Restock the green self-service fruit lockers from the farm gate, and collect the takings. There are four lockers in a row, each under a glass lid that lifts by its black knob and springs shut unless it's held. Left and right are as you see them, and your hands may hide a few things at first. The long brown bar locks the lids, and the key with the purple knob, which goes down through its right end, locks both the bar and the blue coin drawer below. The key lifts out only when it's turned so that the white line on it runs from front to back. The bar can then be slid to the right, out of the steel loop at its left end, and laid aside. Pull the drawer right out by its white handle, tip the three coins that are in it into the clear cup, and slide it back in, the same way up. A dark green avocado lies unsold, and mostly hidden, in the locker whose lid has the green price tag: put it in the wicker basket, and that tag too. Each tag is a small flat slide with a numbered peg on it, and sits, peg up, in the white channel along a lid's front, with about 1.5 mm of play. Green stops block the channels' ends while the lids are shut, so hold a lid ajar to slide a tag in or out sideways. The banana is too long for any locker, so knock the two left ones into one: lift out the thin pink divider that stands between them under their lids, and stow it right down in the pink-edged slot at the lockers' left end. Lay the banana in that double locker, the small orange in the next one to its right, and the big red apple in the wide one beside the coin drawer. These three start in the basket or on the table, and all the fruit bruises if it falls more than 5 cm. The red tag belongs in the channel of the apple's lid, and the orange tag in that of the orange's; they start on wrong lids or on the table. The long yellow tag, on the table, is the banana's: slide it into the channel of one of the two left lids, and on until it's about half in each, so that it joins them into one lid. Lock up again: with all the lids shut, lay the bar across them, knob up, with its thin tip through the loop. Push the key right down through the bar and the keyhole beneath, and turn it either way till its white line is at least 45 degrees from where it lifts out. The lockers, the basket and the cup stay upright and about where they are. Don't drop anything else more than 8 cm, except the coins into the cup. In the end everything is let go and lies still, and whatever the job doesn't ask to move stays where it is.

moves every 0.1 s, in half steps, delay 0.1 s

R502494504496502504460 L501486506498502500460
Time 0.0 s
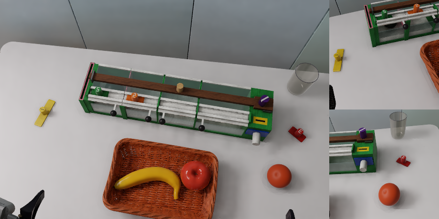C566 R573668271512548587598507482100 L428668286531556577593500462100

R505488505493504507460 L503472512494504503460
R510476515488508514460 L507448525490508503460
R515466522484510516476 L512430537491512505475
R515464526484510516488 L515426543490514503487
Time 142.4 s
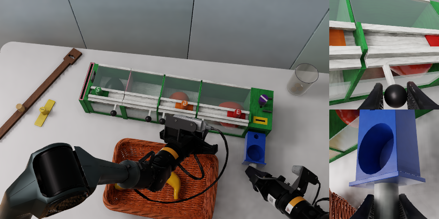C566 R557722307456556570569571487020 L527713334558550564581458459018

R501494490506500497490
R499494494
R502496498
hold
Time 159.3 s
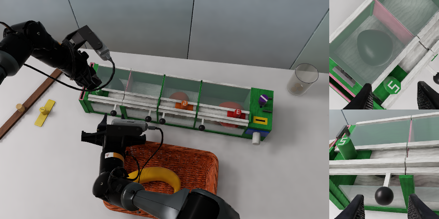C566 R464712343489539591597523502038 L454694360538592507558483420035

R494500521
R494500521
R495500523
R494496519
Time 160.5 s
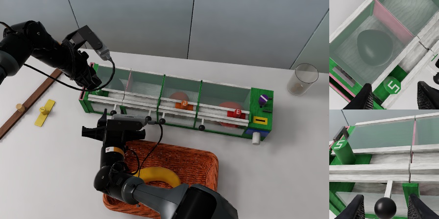C566 R463713346487538592597524503038 L454694360538592507558483420035

hold
hold
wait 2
R500498500500500500473
R500498500500500500473
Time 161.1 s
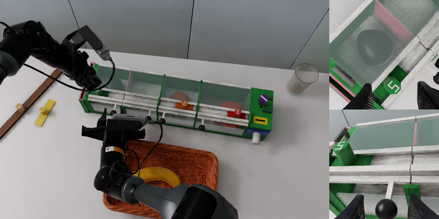C566 R463713346487538592597524504032 L454694360538592507558483420035

R500498500500500500486
R500498500500500500494
R500498500500500500494
R500498500500500500494
R500490500502502500504 L502508500500500500495
R500482502 L504514500500500500495
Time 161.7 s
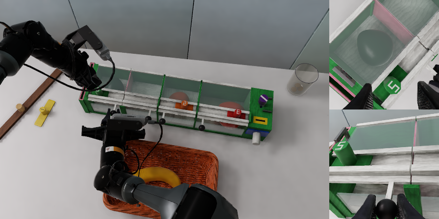C566 R463713346487538592597524504018 L454694360538592507558483420034

R502474502 L506524499
R502468504504504500500 L506530499
R502464504506504499500 L508532499
R502466504506504499500 L510528499
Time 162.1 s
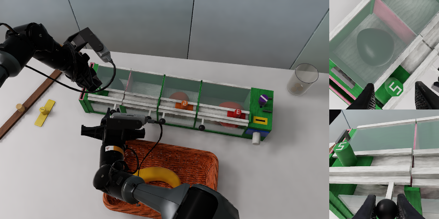C566 R463712346487538591597524503018 L454697360537593507557483420031

R505464505506504501500 L510524499
R505462505506504501500 L510522497
R505462505506504501500 L512520497
R505464505506506501500 L514520496
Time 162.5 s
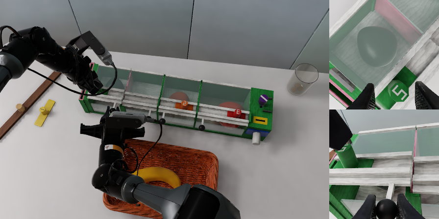C566 R463709347488538592597524503018 L454700360536593507558483420031

R505470505506506501500 L514514496
R504476504504504502500 L512510497
R504480504 L511506495
R504482504 L511504495
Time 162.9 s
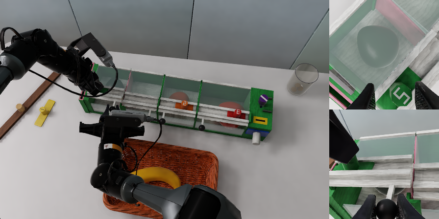C566 R463707347489537592597523503018 L454702360536593507558483420031

R502482504 L511504495
R502484502 L511504495
R502486502 L510502497
R502490502 L506500497
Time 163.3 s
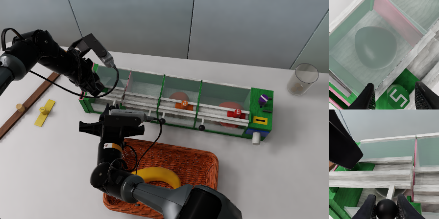C566 R463706347489536593597523503018 L455702360537593506558483420031

R502494502
hold
hold
hold
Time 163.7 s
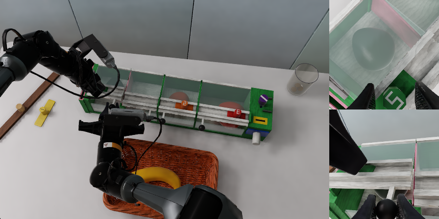C566 R463705347489535593597523503018 L455702360537593506557482420031

hold
L500500500502500500479
L500500500502500500479
L500498500502500500488
L500498500500500500494
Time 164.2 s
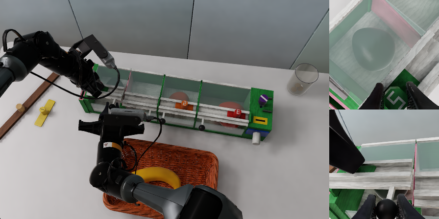C566 R463705347489535593597523503018 L455703360537593507557483420016

L500498500500500502494
L500498500500500500494
L494498501500500500504
L484498504
L466498506
L449498508
L435498512
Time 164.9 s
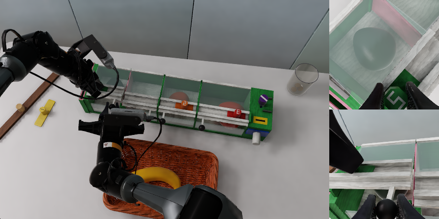C566 R463705347489535593597524502018 L454703360537592507557483419016

L429498512498498500500
L431498510
L433498512
L448496502498504500500
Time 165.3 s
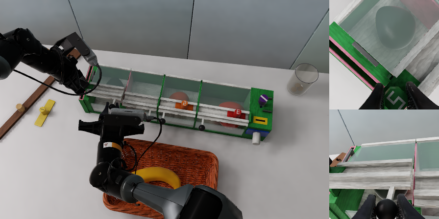C566 R463705347489535593597524502018 L442703362537593507558483420016

L457496493498508498500
L482496464500518496500
L501492439503528494500
L515488422505532493500
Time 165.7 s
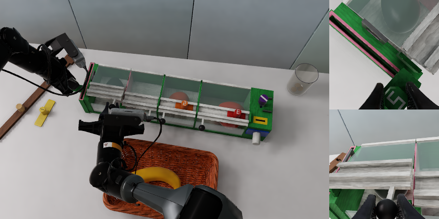C566 R463705347489535593597524502018 L439702358539592505551483415016

L519488423505532493500
L519490437505526495500
R500510500 L518492452504522496500
R500518498 L516492462504516496500
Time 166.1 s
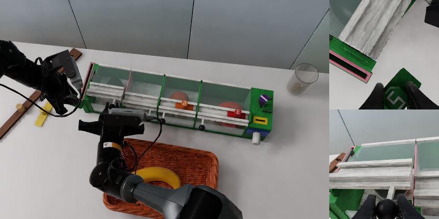C566 R463705347489535593597524502018 L441700347542591500537483409016

R500516498 L509494477502510498500
R500526498498500498500 L505496489
R498532496496498496500 L504498498
R498534496495498495500
